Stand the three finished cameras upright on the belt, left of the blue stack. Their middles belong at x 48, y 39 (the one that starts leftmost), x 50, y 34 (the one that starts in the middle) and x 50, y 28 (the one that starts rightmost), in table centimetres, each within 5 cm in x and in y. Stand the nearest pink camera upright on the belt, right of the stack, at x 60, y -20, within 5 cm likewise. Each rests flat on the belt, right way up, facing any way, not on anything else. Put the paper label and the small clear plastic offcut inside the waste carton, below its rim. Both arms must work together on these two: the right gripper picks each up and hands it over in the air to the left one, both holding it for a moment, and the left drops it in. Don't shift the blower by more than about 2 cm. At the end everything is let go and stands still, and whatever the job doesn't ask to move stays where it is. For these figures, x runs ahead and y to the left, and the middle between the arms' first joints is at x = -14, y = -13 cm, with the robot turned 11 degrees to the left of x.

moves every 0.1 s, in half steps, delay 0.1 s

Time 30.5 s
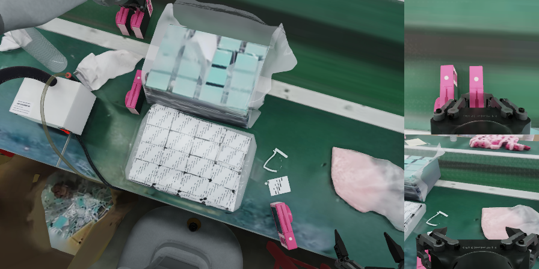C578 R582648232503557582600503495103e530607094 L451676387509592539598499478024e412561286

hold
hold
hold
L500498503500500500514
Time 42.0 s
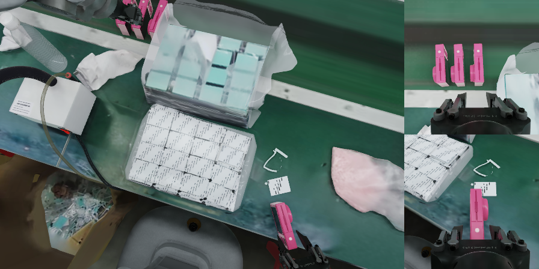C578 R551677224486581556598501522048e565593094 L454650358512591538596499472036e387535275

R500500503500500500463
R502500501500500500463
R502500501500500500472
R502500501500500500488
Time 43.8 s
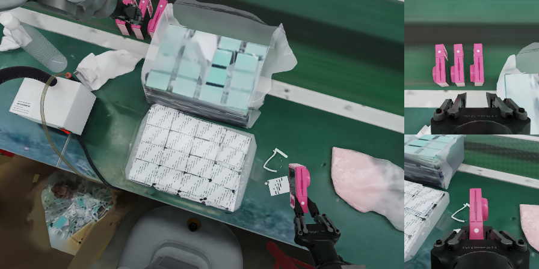C578 R559665251499564577600500502023e566606104 L454650358512591538596499472036e387535275

R528484636511520502490e512602620
R526492629500514503490
R522494615495510503490
R524494600490506499490
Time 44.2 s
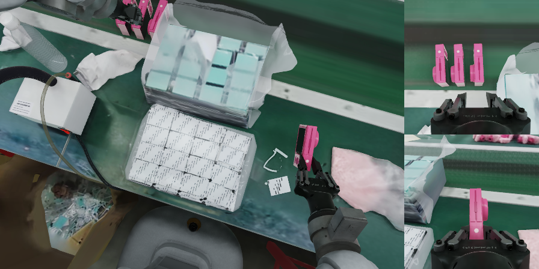C578 R563664276508561579599504487023e569624127 L454650358512591538596499472036e387535275

R528498593489506498490
R526498597489506498490
R527500600487506499490e571464644
R531498604487506499490e557456645
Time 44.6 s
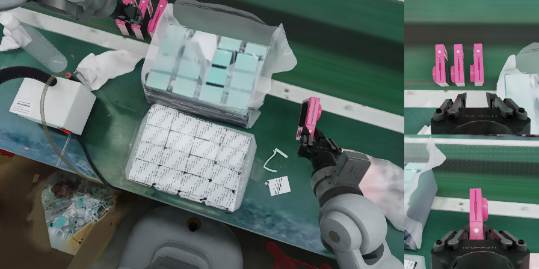C578 R567665294510568573598504482023e588620155 L454650358512591538596499472036e387535275

R537496612486508498490
R536498617486510498490
R532496624486510501490
R534500625483510501490e505424656
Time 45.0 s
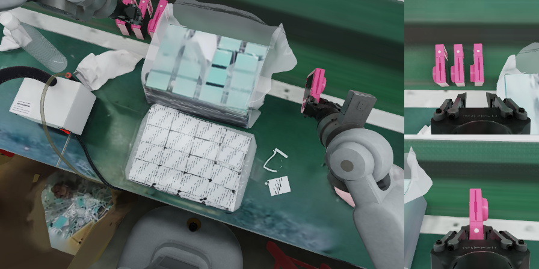C578 R573666315513576564597503477023e595612183 L454650358512591538596499472036e387535275

R535516615486508498490e488436635
R534530601491508498490
R520552562494504500490
R511556536e483484544
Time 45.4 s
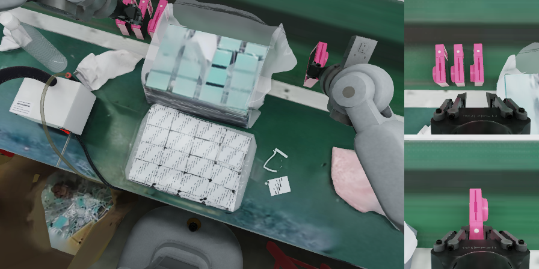C578 R578670336515581557596502472023e593602206 L454650358512591538596499472036e387535275

R507546514e496478526
R503532505
R499516504
R496506505
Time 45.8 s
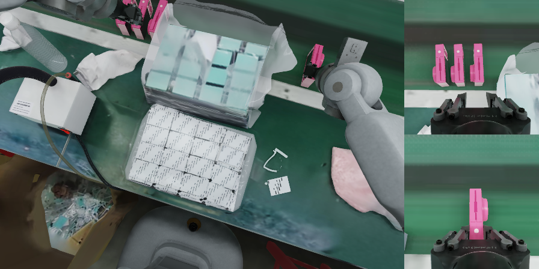C578 R579678339515582556596502471023e591600211 L454650358512591538596499472036e387535275

R495500503
R495498503
R496498502
R496498502
R496500502
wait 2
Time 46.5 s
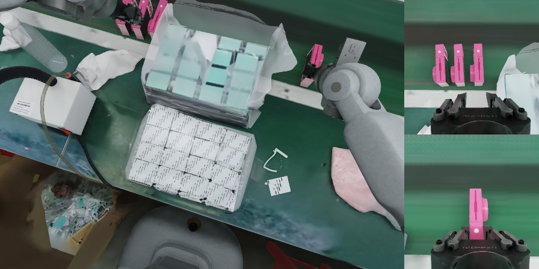C578 R579678339515581556596502472023e591600211 L454650358512591538596499472036e387535275

hold
hold
R500500500501500498523
R500500500501500498523
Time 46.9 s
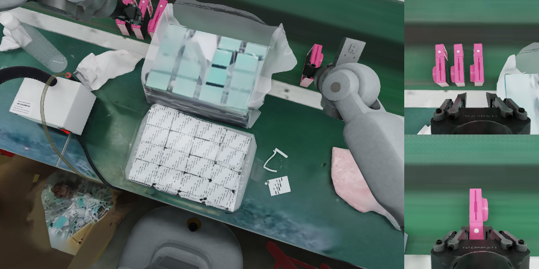C578 R579678340515581556596502472024e591600212 L454650358512591538596499472036e387535275

R498502499498500499519
R501502498498500499506
hold
hold
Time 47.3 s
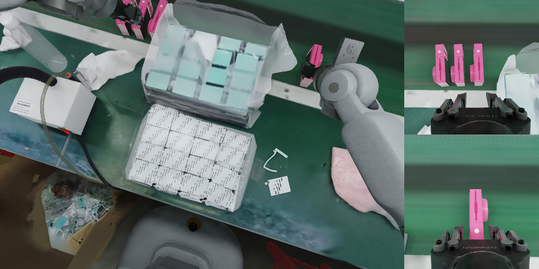C578 R579678340516581556596501472044e591600211 L454650358512591538596499472036e387535275

hold
R497480492
R492458485
R483428464499502502500
R478410443499504502500e546460469
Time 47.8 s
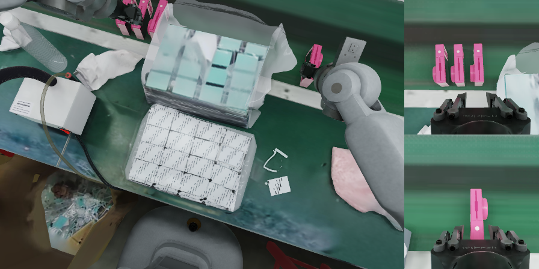C578 R578674336516582555596501471044e593599209 L454650358512591538596499472036e387535275

R467424413497506503500e551460454
R467448392493508502500
R459472377490506502500
R458480375492504503500
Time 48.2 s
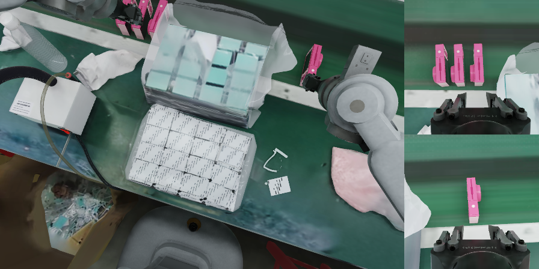C578 R572661318518585550594501465044e601594200 L454650358512591538596499472036e387535275

R460492372492496503505e539470434
R460500372490488502505e541460429
R464512371490474502510
R462522374490466502508
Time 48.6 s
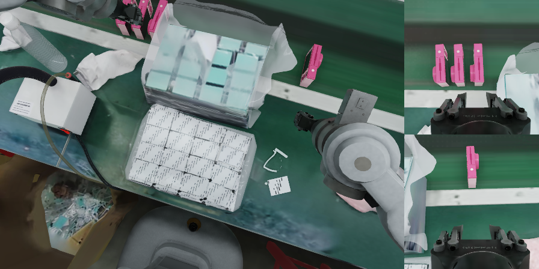C578 R564660293514588546595501470049e608589187 L454650358512591538596499472036e387535275

R467538370490458499514
R462542374492452501510
R465548373490454502514
R466550378489456501510e514446432
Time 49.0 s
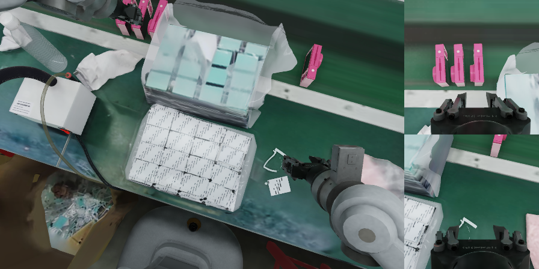C578 R557667269499590543600501500063e613583169 L454650358512591538596499472036e387535275

R477564408492468501509e509464465
R489574443496480499505
R497566473497492500500
R500552484
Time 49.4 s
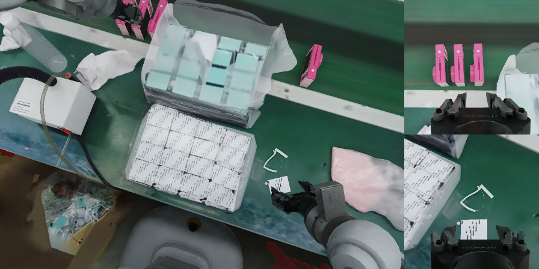C578 R552679254491592538598501521073e615577162 L454650358512591538596499472036e387535275

R500524500
R498510499e501496511
Re502494510
hold
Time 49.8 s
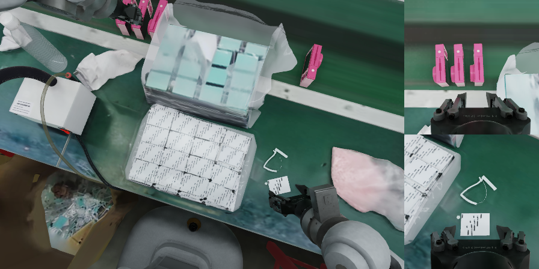C578 R552684253491592537598501521073e615578163 L454650358512591538596499472036e387535275

hold
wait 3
R500506500
R499510502
R500514503
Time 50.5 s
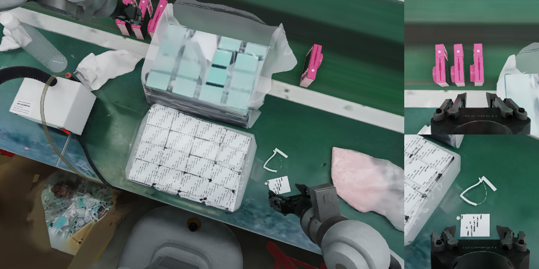C578 R552684253491592538598502521073e615578164 L454650358512591538596499472036e387535275

R500510500
R500510500e504488520
R499510502e503486524
R502510504
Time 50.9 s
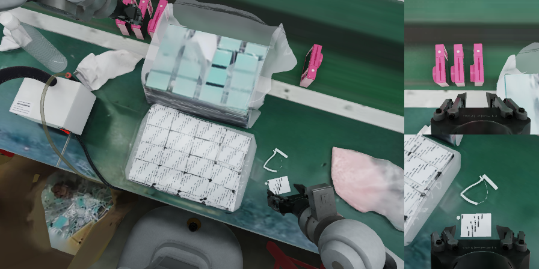C578 R552687253490592538598502521073e615578165 L454650358512591538596499472036e387535275

R503508503
R502506501
R502506501e502490515
R500508500e503488518
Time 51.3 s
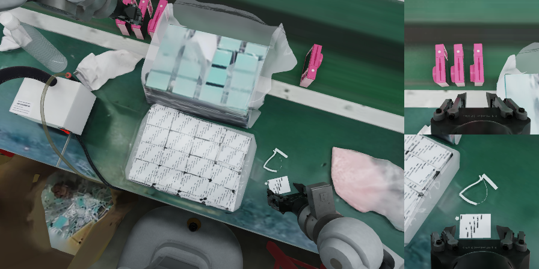C578 R552688254490592538598502521073e615577167 L454650358512591538596499472036e387535275

R503508500
R502508501
R500508500
R500500500
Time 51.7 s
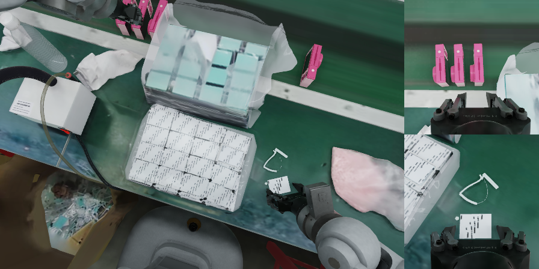C578 R552689254490592538598502521074e615576170 L454650358512591538596499472036e387535275

R500500500
hold
hold
hold
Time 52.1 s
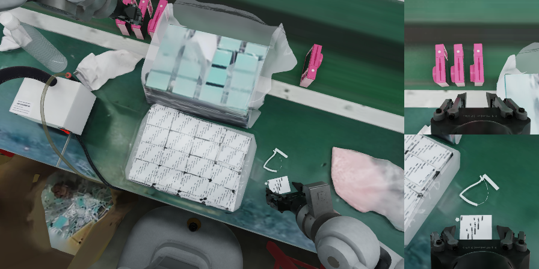C578 R552689254490592538598502521074e615576170 L454650358512591538596499472036e387535275

R501500498500500500468
R501500498500500500468
R500502497500500500475
R497504495499500502486
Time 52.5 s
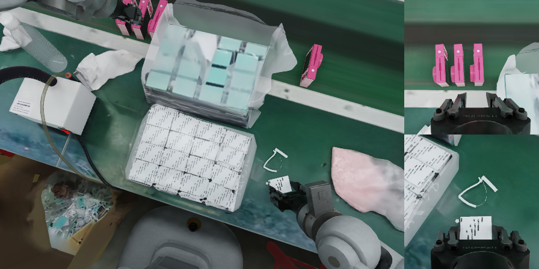C578 R552689255491592539598501521057e615576170 L454650358512591538596499472036e387535275

R498504496499500502486
R498504496500500500486
R500480494 L510494479502506501500
R498454493 L521486457503512500500
R490410505500506506490 L540476421504522498500
R481382518504514511490 L550468395505530497500
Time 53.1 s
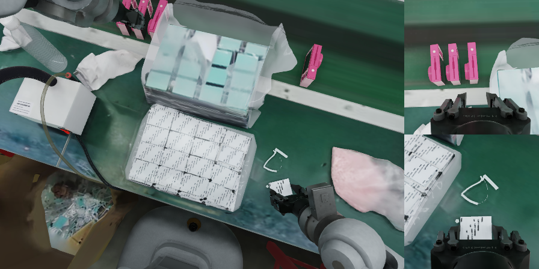C578 R551684253490593536598503520057e616574168 L457648353515591539594499466036e384534273

R464398529507526517490 L561466373507532492500
R447430531506534524490 L562468368506530490500
R435452528505538531490 L560478361502524483500
R434460533505540531490 L559480363500520476500
